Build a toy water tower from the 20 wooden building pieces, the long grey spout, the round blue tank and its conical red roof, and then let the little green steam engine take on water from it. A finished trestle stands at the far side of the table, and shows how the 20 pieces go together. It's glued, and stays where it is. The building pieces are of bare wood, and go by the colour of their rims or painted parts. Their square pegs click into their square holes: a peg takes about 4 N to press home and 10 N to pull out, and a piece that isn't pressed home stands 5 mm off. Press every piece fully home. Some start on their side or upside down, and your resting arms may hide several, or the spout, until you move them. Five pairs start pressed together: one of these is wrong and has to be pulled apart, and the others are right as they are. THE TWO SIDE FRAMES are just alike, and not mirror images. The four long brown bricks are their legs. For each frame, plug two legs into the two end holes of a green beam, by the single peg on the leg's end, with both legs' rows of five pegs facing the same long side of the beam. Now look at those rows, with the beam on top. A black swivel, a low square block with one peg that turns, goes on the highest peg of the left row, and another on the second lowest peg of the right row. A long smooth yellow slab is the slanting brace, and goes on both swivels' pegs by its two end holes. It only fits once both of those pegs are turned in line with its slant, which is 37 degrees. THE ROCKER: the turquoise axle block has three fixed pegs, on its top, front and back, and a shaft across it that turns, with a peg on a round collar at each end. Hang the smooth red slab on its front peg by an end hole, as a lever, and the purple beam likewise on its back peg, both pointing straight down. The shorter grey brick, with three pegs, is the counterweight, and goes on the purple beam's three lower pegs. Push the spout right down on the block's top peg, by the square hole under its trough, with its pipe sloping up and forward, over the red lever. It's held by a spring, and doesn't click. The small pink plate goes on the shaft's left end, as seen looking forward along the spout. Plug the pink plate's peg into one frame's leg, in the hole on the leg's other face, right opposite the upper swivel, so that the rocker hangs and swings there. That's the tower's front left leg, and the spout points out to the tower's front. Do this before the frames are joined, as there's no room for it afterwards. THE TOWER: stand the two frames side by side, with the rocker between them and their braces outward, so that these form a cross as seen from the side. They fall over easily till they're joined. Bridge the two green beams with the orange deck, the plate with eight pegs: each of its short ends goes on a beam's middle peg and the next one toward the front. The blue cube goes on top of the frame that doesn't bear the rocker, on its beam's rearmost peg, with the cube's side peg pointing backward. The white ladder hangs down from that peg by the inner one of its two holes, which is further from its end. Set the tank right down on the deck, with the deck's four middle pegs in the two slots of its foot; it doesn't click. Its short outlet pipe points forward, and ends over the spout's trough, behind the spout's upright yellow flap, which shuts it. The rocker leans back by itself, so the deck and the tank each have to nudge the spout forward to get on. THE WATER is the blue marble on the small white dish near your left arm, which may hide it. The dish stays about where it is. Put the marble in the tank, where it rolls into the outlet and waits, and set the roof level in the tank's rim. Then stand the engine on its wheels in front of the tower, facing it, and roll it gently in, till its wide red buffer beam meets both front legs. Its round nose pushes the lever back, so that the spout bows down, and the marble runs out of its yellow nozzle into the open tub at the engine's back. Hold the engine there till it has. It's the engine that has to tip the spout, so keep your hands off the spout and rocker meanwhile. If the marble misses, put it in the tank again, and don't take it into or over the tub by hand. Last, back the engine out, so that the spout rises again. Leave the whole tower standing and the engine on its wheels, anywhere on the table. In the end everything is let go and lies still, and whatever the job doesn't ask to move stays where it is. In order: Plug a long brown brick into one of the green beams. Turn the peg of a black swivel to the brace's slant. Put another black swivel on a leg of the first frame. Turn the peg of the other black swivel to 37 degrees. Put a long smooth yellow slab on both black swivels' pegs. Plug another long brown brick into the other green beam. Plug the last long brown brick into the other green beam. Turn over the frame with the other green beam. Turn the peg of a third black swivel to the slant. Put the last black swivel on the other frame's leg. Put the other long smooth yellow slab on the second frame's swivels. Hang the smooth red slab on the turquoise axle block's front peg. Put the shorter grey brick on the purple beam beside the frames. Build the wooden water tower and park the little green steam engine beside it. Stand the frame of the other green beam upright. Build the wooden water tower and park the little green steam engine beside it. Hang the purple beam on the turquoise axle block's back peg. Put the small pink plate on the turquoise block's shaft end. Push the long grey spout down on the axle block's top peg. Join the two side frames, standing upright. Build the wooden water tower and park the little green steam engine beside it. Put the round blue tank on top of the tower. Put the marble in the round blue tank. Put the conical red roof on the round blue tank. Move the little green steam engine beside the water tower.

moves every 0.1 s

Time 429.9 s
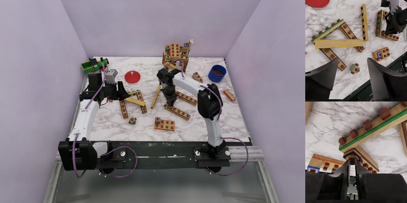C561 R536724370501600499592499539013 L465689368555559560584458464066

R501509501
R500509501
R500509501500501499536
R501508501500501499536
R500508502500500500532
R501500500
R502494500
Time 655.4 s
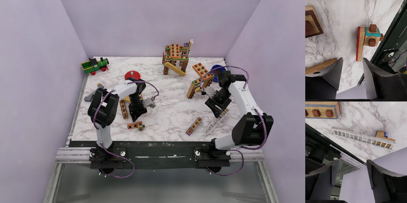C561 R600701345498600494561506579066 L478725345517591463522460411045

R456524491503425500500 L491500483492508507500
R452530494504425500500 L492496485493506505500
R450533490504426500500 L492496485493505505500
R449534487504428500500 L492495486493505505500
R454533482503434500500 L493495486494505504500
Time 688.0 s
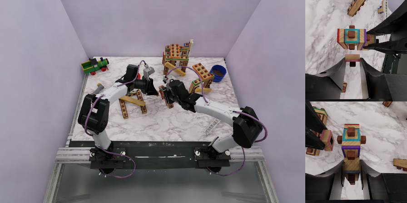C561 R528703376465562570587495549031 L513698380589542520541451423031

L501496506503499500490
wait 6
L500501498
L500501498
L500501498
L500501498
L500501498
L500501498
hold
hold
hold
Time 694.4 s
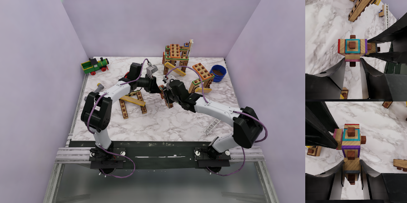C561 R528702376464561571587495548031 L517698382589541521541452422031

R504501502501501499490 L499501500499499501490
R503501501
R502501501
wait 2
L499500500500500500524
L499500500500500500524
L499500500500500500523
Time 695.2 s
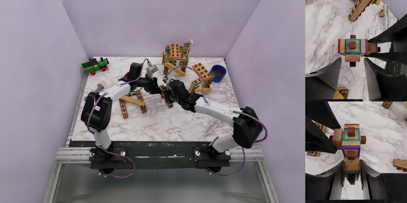C561 R528702376464561571587495548031 L517698383588542521541452422053

hold
R502502499
R502502499
R502502499
R502503499
R502503499
R502503499
R501502499
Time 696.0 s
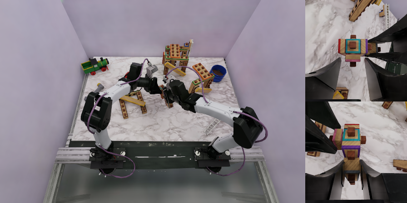C561 R528702376464560571587495549031 L517698383588542521541452422054

hold
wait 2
L490496497497500502500
L481493495495500504500
L469494501493498509500
L460496508492496513500
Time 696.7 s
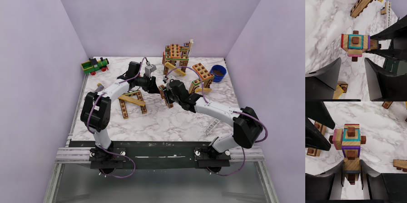C561 R528702376464560571587495549031 L513697383586547520545450426054

L449504520488493520500
L440517528484491526500
L427531529479490532500
L415540522474491536500
L407538510475493536500
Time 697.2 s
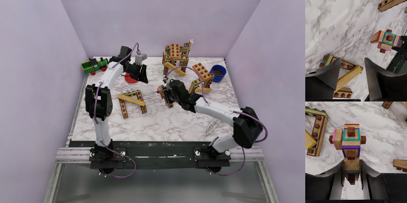C561 R528702376464560571587495549031 L491697401567570523566456440054

L404531502477496535500
L402531493480499532500
L402530491483501531500
L402535489486503529500
L402537491489505528500
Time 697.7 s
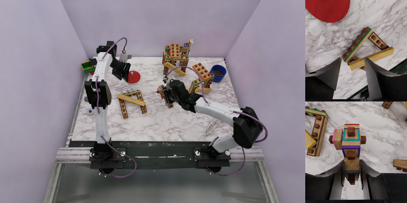C561 R528702376464560571587495549031 L457706406539591513582472450054

L404537490492506527505
L404536492494507526505
L408535488494506524505
L411537484492506522500
L422538481490505519500
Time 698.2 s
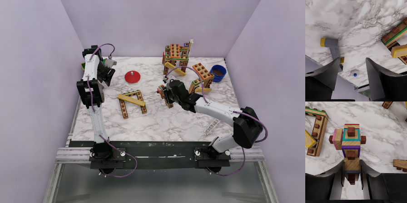C561 R528702376464560571587495549031 L424716405514599509586492449059

L432535481490505516500
L448529481490505512500
L461524481491504509500
L475518484492503506500
L486515486493503504500
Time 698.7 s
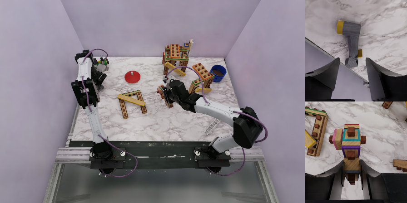C561 R528702376464560571587495549031 L408722402503600505585500448059

L492512489494503503500
L495512489494502502500
L496512488494502502500
L496512488493501502500
L497510489494501501500
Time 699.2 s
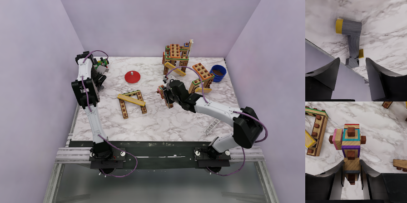C561 R528703376464561571587495549031 L407724401502600502584500446059

L497504494497501501500
L498502496
L499501497
hold
hold
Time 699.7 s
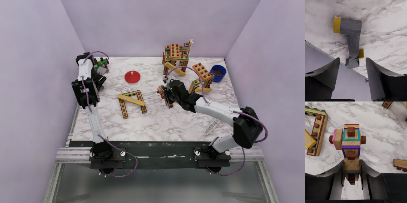C561 R528703376464561571587494549031 L406726400501600500584499446059

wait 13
L500510501500499499500
L500522502
L501527501499499498500
L501527500499499498500
L501519502
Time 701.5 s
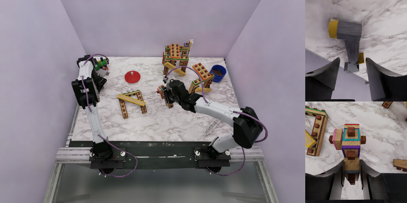C561 R528703376464561571587494549031 L406731399501600498584498446059

L501516502
L501511502
L502510502
L502510501
L502510500
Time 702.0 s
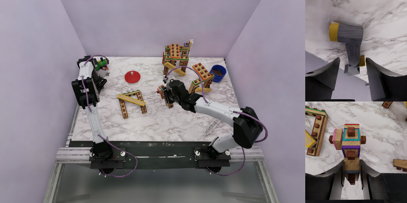C561 R528703376464561571587494549031 L406732399501600499584499446059

L502509500
L501507499
L501504500
hold
hold
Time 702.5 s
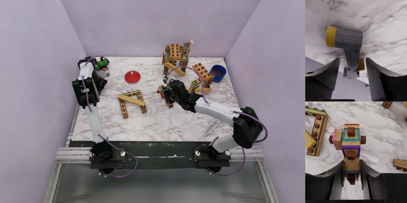C561 R528703376464561571587494549031 L407734399503600498584497446059

L500499500500499500460
L500499500500499500460
L500499500500499500460
L499499500500500500475
L499499500500500500476
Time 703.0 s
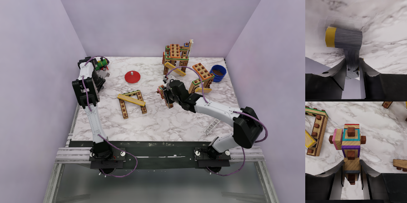C561 R528703376464561571587494549031 L407734399503600498584497447026

L499499500500500500476
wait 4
R491498497498507510490 L503490497499498499490
R481495493496515521490 L506481495498496498490
R468496480493519531490 L519471498499491495490
R458497470492520537490 L531465502501487492490
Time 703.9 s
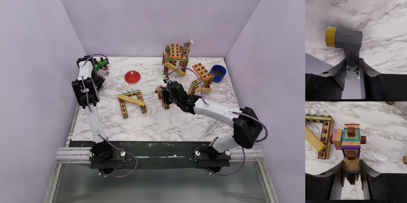C561 R522702373462558572591510540031 L408730399505600498587495451026

R458501463490518537490 L552461505502482488490
R462502462489517536490 L569459506502479485490
R470500470490515530490 L584452507503478483490
R477499475492513525490 L591446507503477481490
R485497485495510519490 L591439507504476480490
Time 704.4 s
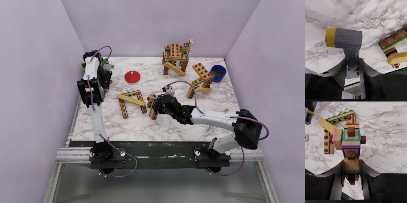C561 R509704358454554570587543525031 L431722401521598500594480473026

R492498491497508514490 L589431508506475479490
R497499497498506509490 L589427510508476477490
R499499500500505506490 L592427512509477475490
R500500500500503504490 L595431515510478472490
R500501500500502503490 L597435518510480470490
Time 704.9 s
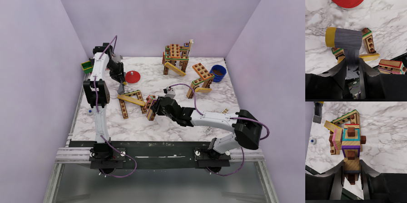C561 R508703356453552571585549520031 L461705405542590511591458499026

R500501500500502503490 L599441514509483467490
R500501500501502503490 L599445511508485465490
L595450500505489465490
L591448494505493465490
L580449486505497467490
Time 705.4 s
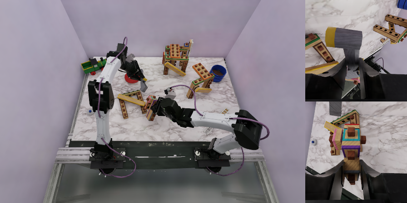C561 R508704356453551572584551519031 L493697403566573518571431516026

L570450481505500470490
L552459478505502476490
L539467477506503481490
L522477479506502486490
R501502499 L510485481505502491490
